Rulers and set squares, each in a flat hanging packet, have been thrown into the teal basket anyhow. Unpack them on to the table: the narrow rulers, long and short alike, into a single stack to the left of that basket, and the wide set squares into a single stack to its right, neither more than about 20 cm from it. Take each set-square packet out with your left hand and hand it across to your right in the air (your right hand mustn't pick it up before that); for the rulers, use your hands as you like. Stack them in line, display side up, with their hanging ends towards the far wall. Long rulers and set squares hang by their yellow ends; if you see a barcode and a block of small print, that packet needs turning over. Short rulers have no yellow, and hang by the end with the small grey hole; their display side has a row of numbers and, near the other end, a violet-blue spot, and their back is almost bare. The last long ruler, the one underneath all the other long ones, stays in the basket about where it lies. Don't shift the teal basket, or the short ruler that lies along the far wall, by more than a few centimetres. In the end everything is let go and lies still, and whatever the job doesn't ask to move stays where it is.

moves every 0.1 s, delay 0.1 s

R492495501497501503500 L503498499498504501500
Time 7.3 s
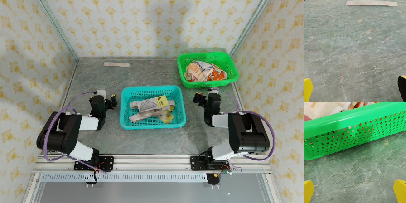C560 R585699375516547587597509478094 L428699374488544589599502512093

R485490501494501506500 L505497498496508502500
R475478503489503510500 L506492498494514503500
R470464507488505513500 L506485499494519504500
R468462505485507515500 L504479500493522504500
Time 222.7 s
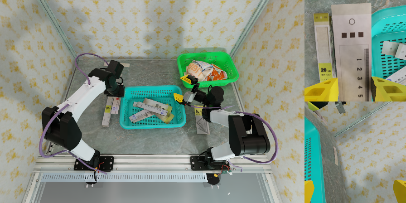C560 R533659365412495548528414542093 L451678364499596529600502495034

L469526502499502498500
L473533503500502497500
L481526506501502496500
L486527508503502495500
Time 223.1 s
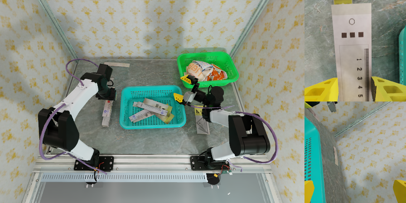C560 R533659365412495548528414542093 L439686363496597525600505496034

L491527509504502495500
L491531507503502495500
L494523507502501495500
L497521508502501495500
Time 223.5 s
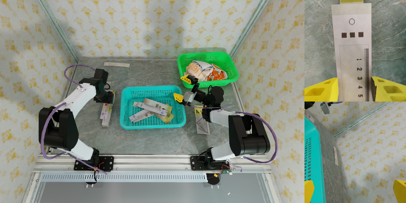C560 R533659365412495548528414542093 L434694363497597526600504495034

L500521507502500496500
L500526504500500496500
L500524503499500496500
L500522503499499496500
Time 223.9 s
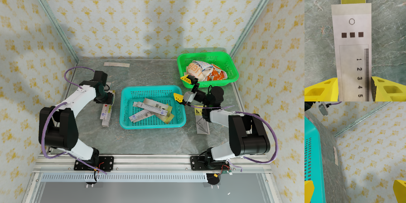C560 R533659365412495548528414542093 L434697364498596528600504494034

L500521503499499496500
L500522502499499496500
L500520501499499496500
L500520500498499496500
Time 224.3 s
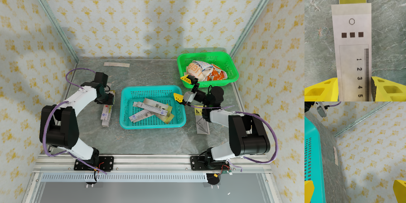C560 R533659365412495548528414542093 L434700365498596529600504494034

L500519501498499496500
L500518501498499496500
L500517500498499496500
L500515499498499496500
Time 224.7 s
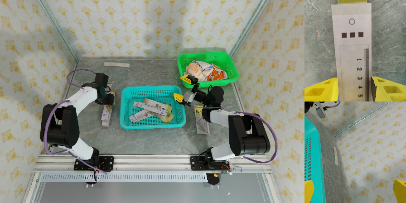C560 R533659365412495548528414542093 L434701365498596529600504494034

L500514499498499496500
L500514498498499496500
L500514498498499496500
L500512498498499497500
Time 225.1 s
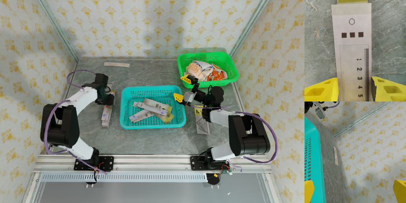C560 R533659365412495548528414542093 L434703365499596529600503494034

L501506500
L501501501
hold
hold
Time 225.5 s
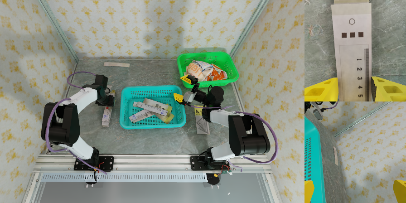C560 R533659365412495548528414542093 L434705365501596528600500494034

hold
hold
L499500499500500500519
L499500499500500500519
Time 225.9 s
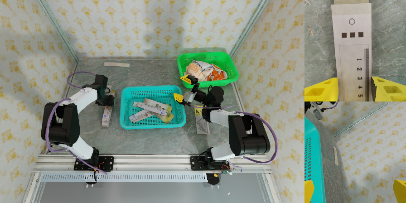C560 R533659365412495548528414542093 L434705365501596528600500495037

L500500499500500500513
hold
hold
hold
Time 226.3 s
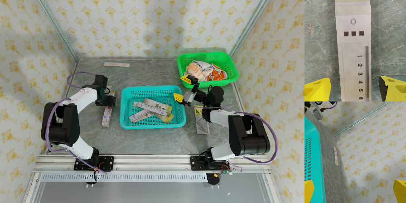C560 R533659365412495548528414542093 L434705365501596527600500495053

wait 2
L500495501
L500492501
L500485501500499499500
L500479501500498499500
L501470501499496497540
L501462501500495496540
L502453499499491492522
L502448495498488490500
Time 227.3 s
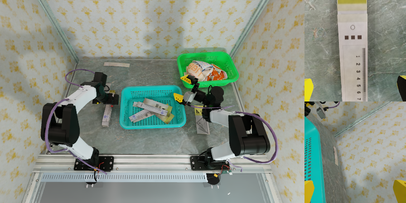C560 R533659365412495548528414542093 L434700366503596528600498497092

L506447491497483487500
L509450486495480485500
L516458483494477485500
L520463482494474486500
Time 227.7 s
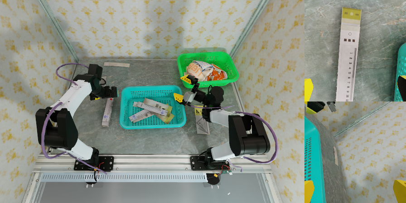C560 R533659365412495548528414542093 L436686367510595529599487511093

L528471481494472488500
L537474482495471490500
L544478485496472493500
L543481488497472495500
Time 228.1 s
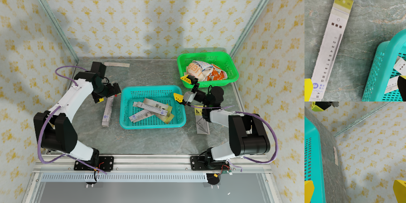C560 R533659365412495548528414542093 L445681363514595527591477534093

L530484492498475498500
L527489494498475501500
L528492495497475503500
L527496496497478504500
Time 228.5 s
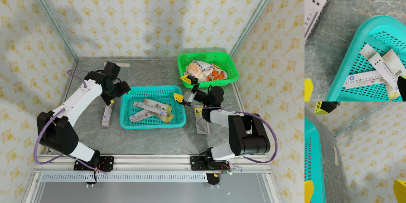C560 R533659365412495548528414542093 L459677360514595528581473552093

L529499496497477505500
L529499496497475506500
L526497497497478506500
L527496496497477506500
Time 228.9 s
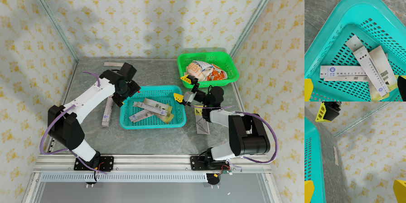C560 R533659365412495548528414542093 L472677359509596528571474565093

L526496495497475507500
L521496494497478507500
L519496492497479507500
L513496492497480508500
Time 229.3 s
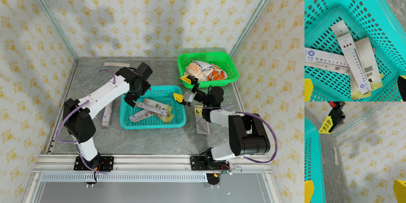C560 R533659365412495548528414542093 L484677359505596527559476577093

L512495493498481508500
L510496492498484508500
L501498491497487508500
L498497492498489508500
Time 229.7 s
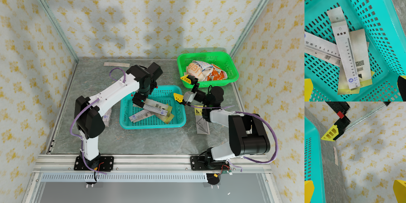C560 R533659365412495548528414542093 L492675359501597525546477585093

L497497493498491508500
L499496493499492508500
L499497493498493508500
L498498492498494508500
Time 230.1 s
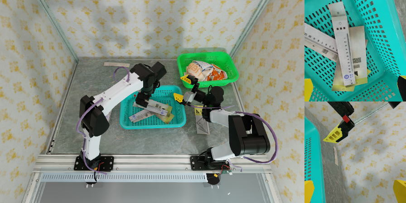C560 R533659365412495548528414542093 L495674359499597524540478589093

L497498493498494508500
L496498492499495508500
L494499493499496508500
L492500493499498508500
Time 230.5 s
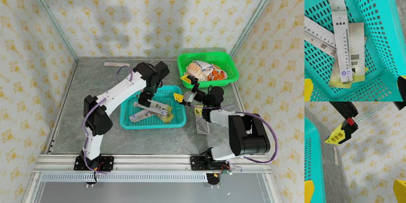C560 R533659365412495548528414542093 L497673358499597524535478591093

L491501494499498508500
L491501495499499508500
L492501495499499508500
L492501495499499508500
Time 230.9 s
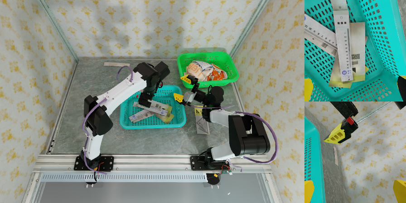C560 R533659365412495548528414542093 L497673358498597523534479591093

L492501495499499507500
L493500496499500505500
L494499497499500503500
L497499499
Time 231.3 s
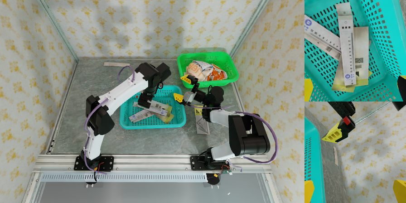C560 R533659365412495548528414542093 L495673357492597523535481592093

hold
hold
hold
hold
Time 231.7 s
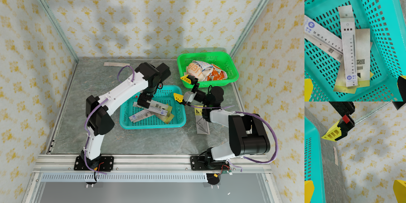C560 R533659365412495548528414542093 L495673357491597522535482592093

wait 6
L506515500497500496460
L510529500494501493460
L511535499493501492475
L516539499492502490500
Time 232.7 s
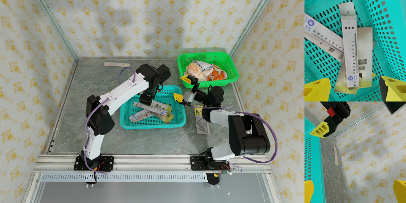C560 R533659365412495548528414542093 L495677356492598519535485592053

L520539501492501487500
L522543502491501485500
L522547501490502485500
L521544502490502485500
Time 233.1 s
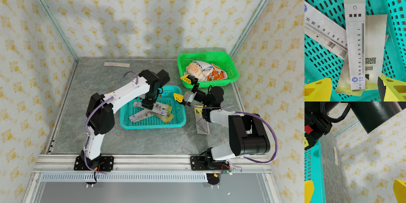C560 R533659365412495548528414542093 L499689354499599511535490593050

L519538502491502486500
L515525502494502488500
L512521501495502489500
L509519501496501491500
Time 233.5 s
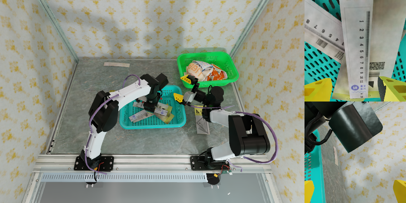C560 R533659365412495548528414542093 L503699355507600503535494594050

L507520501496501492500
L505519501496501493500
L503517500496501494500
L503516500497501495500
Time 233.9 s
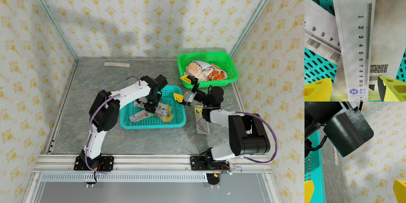C560 R533659365412495548528414542093 L504703355512599501535495594050

L502516500497501495500
L502514500497501496500
L501514500497501496500
L501513500498501496500
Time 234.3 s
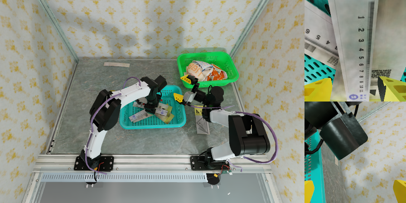C560 R533659365412495548528414542093 L504705355513599499535496593050

L501511499498500496500
L500510499498500497500
L501507500498500497500
L501507499498500497500
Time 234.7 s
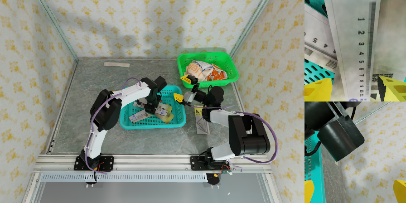C560 R533659365412495548528414542093 L504707355514599499536496593050

L500507499498500497500
L500506500498500497500
L500505499498500497500
L501503500
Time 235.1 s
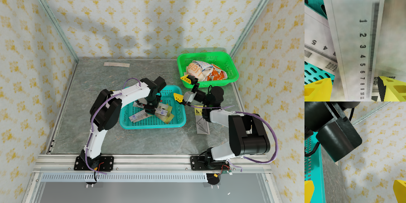C560 R533659365412495548528414542093 L504708355515599498535496594050

L501502499
hold
hold
hold
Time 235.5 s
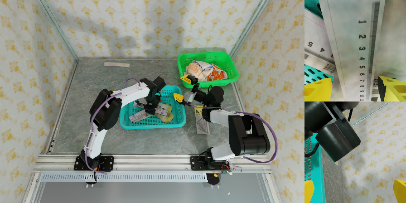C560 R533659365412495548528414542093 L505708355517599498535496593050

hold
R503498501497501503500 L499500499500500501479
R507497502493501506500 L499500499500500501479
R509494503487502511500 L499500499500500501489
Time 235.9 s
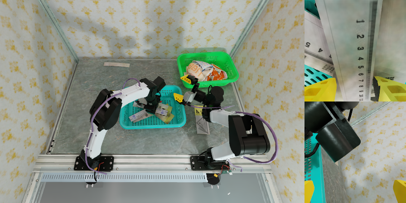C560 R533659365412495548529414543093 L505709355517598498535496593037

R511491504482503515500 L498500498500500501495
R509489503480503518500 L498500498500500501495
R508489503479503519500 L498500498500500501495
R508490503479504521500 L498492498500502501505
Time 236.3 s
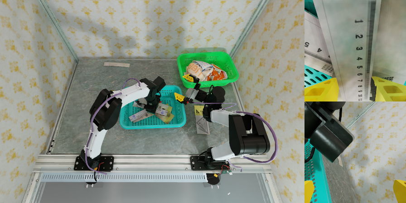C560 R535658366414493550538426556093 L505709355517598498535496593034

R509492503479505522500 L498485498501503501500
R509495502479505522500 L493471497502509500500
R508497501480504522500 L489457495504515500500
R507497500485503518500 L489454496505514499500
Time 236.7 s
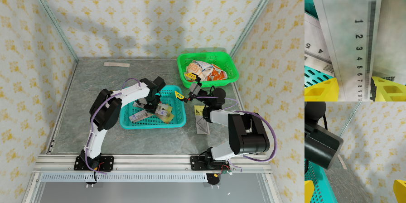C560 R537656367417488554552447567093 L504708354516599497540497592034

R507496500485503518500 L486444498507516497500
R507496499485504519500 L483440499509518496500
R506496498488503516500 L485449500508515497500
R506497498487503517500 L481449497507517498500
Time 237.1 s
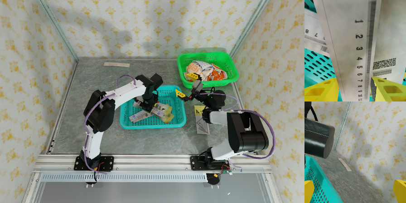C560 R538655368420484558560466572093 L500699352516599497553494584034

R505497498486503519500 L477451495506520499500
R504498498488503516500 L480458496506517499500
R504498498487503517500 L477453496507518499500
R505497498486503519500 L474450495507520499500
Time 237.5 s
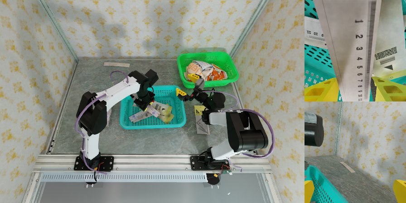C560 R540655368424481563565484574093 L494691351515599496566493574034

R505498497489502516500 L478457496506517499500
R505497497488502518500 L473456498507518499500
R506497497487503520500 L468456497507521499500
R504498496489503516500 L474462498506517499500
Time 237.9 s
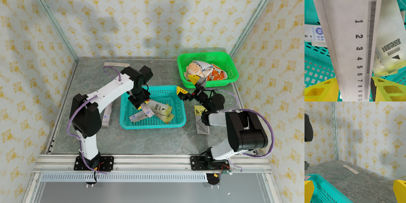C560 R541655369428479567568503574093 L487683349514599495578492562034

R505498496488503518500 L469463500507519500500
R506496497488503520500 L465466500507522501500
R506496496491502516500 L471470501506517501500
R506494496490502518500 L466474503506519502500
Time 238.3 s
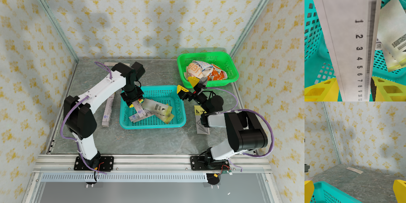C560 R542656369433478571567523570093 L478678349513599494587492548034

R507495496489503520500 L464479505506521503500
R506495495492503517500 L470481505507518502500
R506494494492503517500 L470486508507518503500
R507492494493503517500 L474491507506519504500
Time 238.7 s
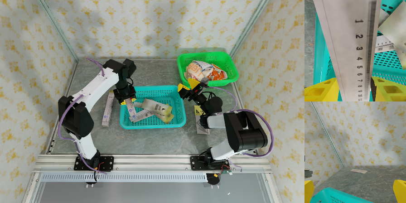C560 R543657370438478575564541565093 L469677351510599493594492533034

R506492493493503517500 L474495506505518505500
R507491493494502517500 L475497506504517506500
R507490492495502516500 L478498505504516506500
R507489492497502515500 L482497505504515505500
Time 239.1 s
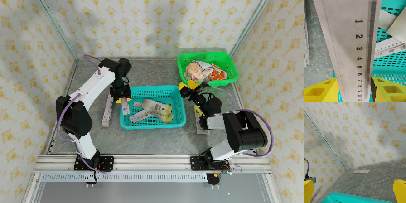C560 R544658371443479579559556558093 L463678353507600494598494518034

R505488492498502513500 L484498505503513505500
R504487491500502512500 L486497506504511504500
R506488491499502514500 L486496506504511504500
R507489491497503516500 L486495505503511504500
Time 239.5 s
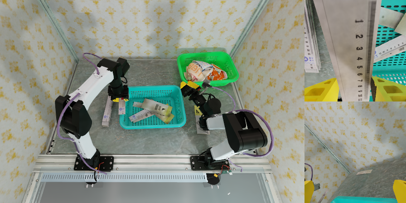C560 R545659371446479582554566552093 L459679354503600495600497505034

R508489491496503518500 L486494506504511503500
R506487491499503514500 L489494505504508503500
R505486491502502510500 L492493504503505502500
R504485491504501507500 L494493503503503502500
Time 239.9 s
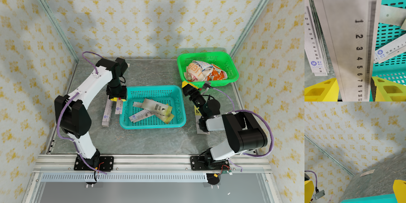C560 R546660371451480585547576545093 L457679355502600495600498496034

R503485490505501505500 L495493503503501502500
R503485490505501504500 L495493503503501502500
R502486490506501503500 L495493503503500502500
R501486492506500503500 L496493502503500501500
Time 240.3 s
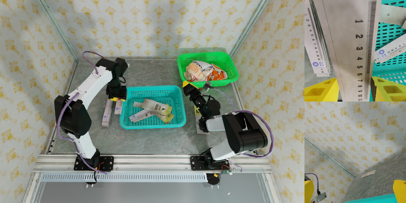C560 R547659371452479585545577544093 L456679355501600495600499494034

R501490495504500502500 L497493502
R501494497 L499493501
R500496498 L500493501
L501493501
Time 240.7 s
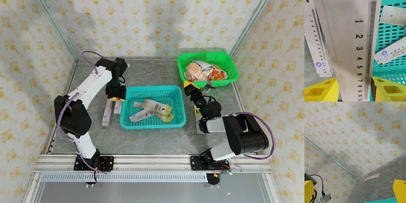C560 R547656369453474584544576548093 L455679356499600496600501494034

L501494501
R500502500 L501495500
R500502500 L500497500
R500502500
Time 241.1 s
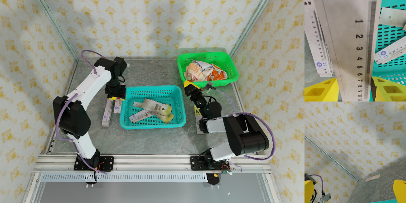C560 R547656369453474584544576548093 L455677356500600498600500494034

R500502501
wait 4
L487501500497500500500
L474501500495500499500
L467513500493500499500
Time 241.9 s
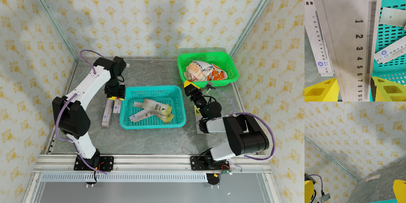C560 R547656369453474584544576548093 L453677356500600497600500495034

L468524499493501499500
L474534497493503499500
L478543497492504499500
L481545503495503499500
